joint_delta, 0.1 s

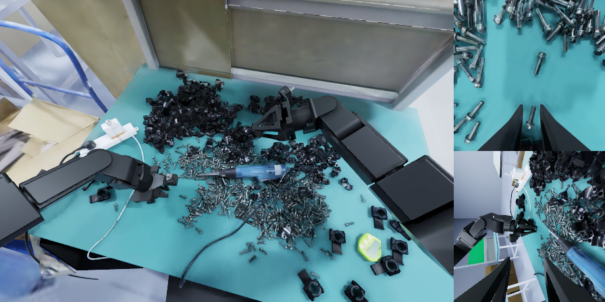R joints -27 25 36 -77 -101 0 68, 540 -61 181, -3 92 -39, 15 -38 -91, 38. L joints 25 -44 -58 81 13 -52 -25, 418 217 14, -1 -38 -93, -100 5 -1, 19. Torso joints 13. Base. Camera 218 25 629, 50 0 -87, 0 -100 0

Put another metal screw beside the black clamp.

R500500500500500500500501 L500500500500502500497498 B500500500
